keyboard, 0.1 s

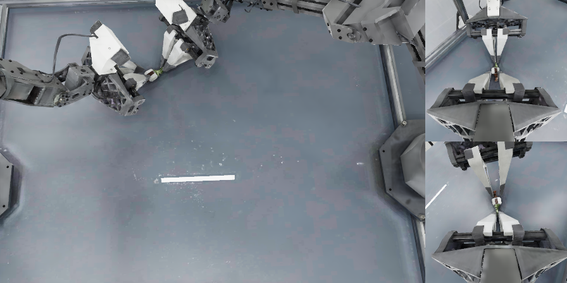R -102 784 397, -61 62 -50, -56 11 82, 3. L -156 762 361, 58 67 46, 62 0 -79, 19. Camera 798, 0 96 28, 100 0 0

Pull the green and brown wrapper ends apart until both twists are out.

R> x3 L> r6
